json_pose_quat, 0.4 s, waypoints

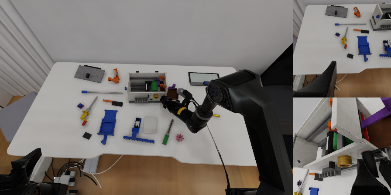R 412 -83 59, 74 50 -45, 3 -70 -71, 28. L 84 305 340, 76 0 -65, -2 -100 -2, 100. Camera 22 -2 684, 54 2 -84, 3 -100 0
{"right": {"position": [0.412, -0.083, 0.059], "rotation": [0.360, -0.840, 0.142, -0.381], "gripper": 0.028}, "left": {"position": [0.084, 0.305, 0.340], "rotation": [0.004, -0.909, 0.011, -0.416], "gripper": 0.100}}

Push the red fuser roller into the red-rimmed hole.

{"right": {"position": [0.390, -0.094, 0.080], "rotation": [0.358, -0.843, 0.132, -0.380], "gripper": 0.026}, "left": {"rotation": [0.003, -0.909, 0.011, -0.416]}}
